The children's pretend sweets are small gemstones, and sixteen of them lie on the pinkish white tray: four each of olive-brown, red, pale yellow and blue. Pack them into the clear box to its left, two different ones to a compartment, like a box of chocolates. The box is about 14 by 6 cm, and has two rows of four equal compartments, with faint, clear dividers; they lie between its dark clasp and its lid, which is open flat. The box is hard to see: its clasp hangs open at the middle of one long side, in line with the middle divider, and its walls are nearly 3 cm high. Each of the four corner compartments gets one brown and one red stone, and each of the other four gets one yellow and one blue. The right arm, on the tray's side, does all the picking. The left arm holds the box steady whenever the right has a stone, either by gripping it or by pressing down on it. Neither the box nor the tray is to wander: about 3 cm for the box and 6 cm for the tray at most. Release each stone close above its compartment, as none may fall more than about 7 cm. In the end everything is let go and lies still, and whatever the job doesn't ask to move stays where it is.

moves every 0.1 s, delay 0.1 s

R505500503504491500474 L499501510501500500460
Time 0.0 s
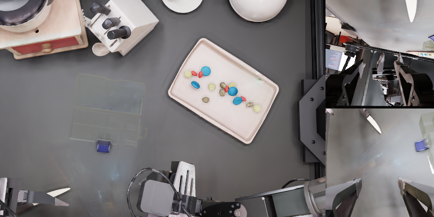C583 R506663209430571495482477404056 L475654202589543483508521597057

R511499506507483500474 L499502520503500500460
R517496512509477500484 L499503536504500500470
R518492513507479500500 L499502546504500500490
R514491509503485500500 L500500534
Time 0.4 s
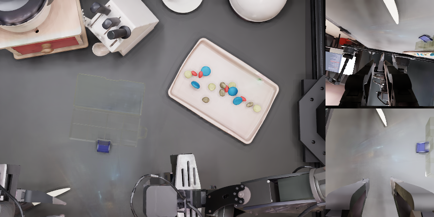C583 R511665212433574488507490401031 L474656210588544484509518598015

R514493508501490500500 L499501540504500499500
R514492507500491500500 L498501527
R510492505498494500500 L500500520
R515493509500490499500 L498500528502501500500
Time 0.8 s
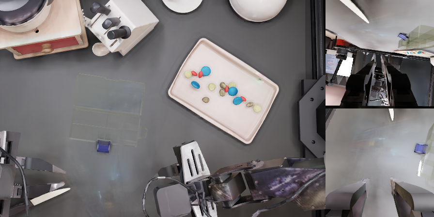C583 R516664215437575481526498404031 L474657222588545487507515599014

R514492508500490500500 L499500524
R522492512504483500500 L499503545504499500500
R529494516508474499500 L497505550506501499500
R521494512505482499500 L498503545505499499500
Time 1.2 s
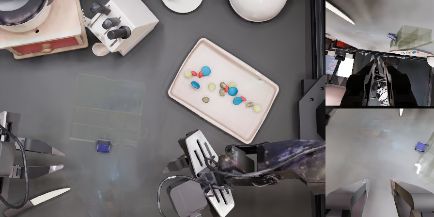C583 R523663220442578474548506412031 L473658232588546486508513599014

R523495513506479498500 L500505534506500499500
R529495515511470499500 L503509523506503500500
R536495520514463499500 L506512519505501500500
R538496523515462498500 L509512511505500500500
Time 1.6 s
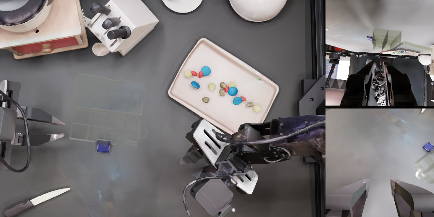C583 R532662225454582466574515435031 L472661244588547490508507599014

R539496522515461498500 L510507502505501499500
R538496521516460498500 L510504501504500499500
R539497522516460498500 L508500499503500498500
R539499523516461497500 L507497499
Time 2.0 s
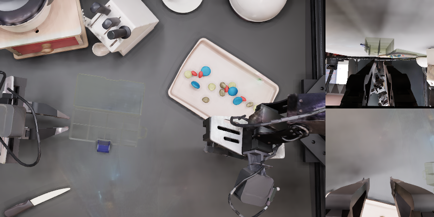C583 R545660233473590465596523484031 L474665246587549492508502600014

R539501523516462497500 L505496500
R539504523516462497500 L505496500
R539508523515464498500 L505496500
R539511523515466498500 L505496500
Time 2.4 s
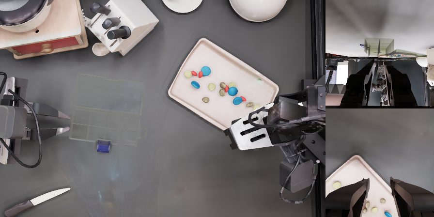C583 R558661241489596475591520536031 L474665246587549492508502600014

R535512521514468497500 L505496500
R531512519514469497500 L505495500
R525509514513471497500 L505495500
R520507510512473498500 L505495500
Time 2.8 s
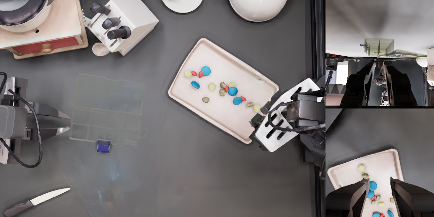C583 R569664249497599490569509572031 L474665246587549493508502600014

R514506505508480498500 L505495500
R510505503505486498500 L505495500
R506504502503493498500 L505495499
R505503500501497498500 L504496499
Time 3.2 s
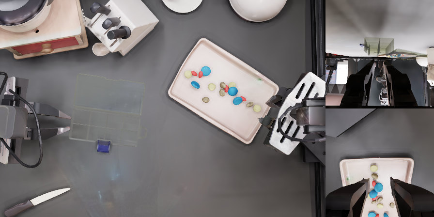C583 R573665252499600499552501586031 L474665246587548493508501600014

R504502499 L502497499
R503502498 L502498500
R502502499 L501498499
R503503499 L501498500
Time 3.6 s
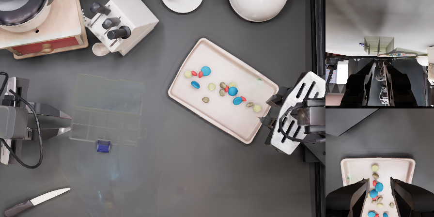C583 R573665252499600500550501587031 L475665246588548492508501600014

R503503499 L502497500
R503503498 L502498500
R503502498 L501498500
R503503499 L501498500
R503503498
R503503499 L502498500
R503502499
R503503498
R503503498 L502498500
R503502499 L502498500
R503502499
R503503498
R503503498
R504510500 L504503499
R505516503500500497500 L507507498
R504525504500500497500 L506512498
R505530505500500496500 L504516498
R505528503500500496500 L502513499
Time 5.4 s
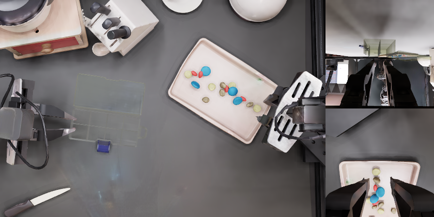C583 R574670253499600500549500587031 L477667246588547492508501600014

R503523501500500497500 L500510500
R504517500 L498510500
R504512500 L496510500
R505508500 L494512501
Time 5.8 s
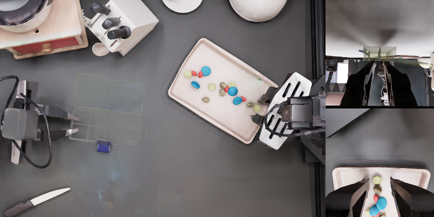C583 R574677253501600500549499587031 L478670246589546492508501600014

R504505500 L490516501
R504505500 L490513502500500503500
R504505500 L489513501500500504500
R505505500 L488513502500500505500
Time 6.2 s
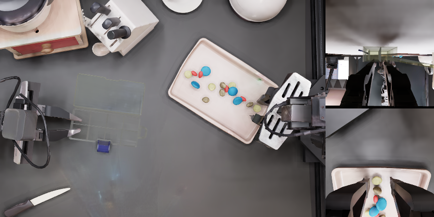C583 R573677253500600500549500587030 L479670245590542492509501600014

R505505500 L488512502500499505500
R505505500 L488513502500499506500
R504505500 L488512502500499506500
R504505500 L488513502500499506500
R504505500 L488513501500500506500
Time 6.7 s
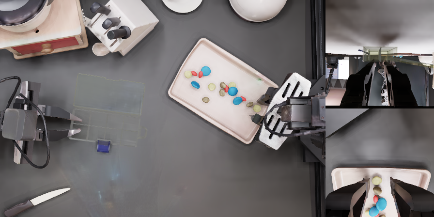C583 R573677253500600500549500587030 L479670245590542492509501600014

R504505500 L488513501500500506500
R505505500 L488512501500499505500
R504505500 L489512501500499505500
R505505500 L488512501500500506500
R505505500 L488513502500500506500
R504505500 L489512502500499505500
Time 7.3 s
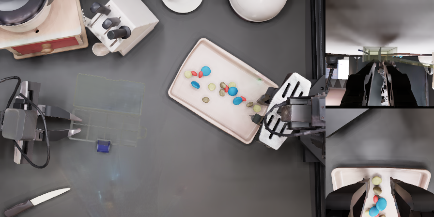C583 R573677253500600500549500587030 L479670245590542492509501600014

R505505500 L489512501500499505500
R504505500 L488512501500499505500
R504505500 L489512502500500505500
R504505500 L488512501500500506500
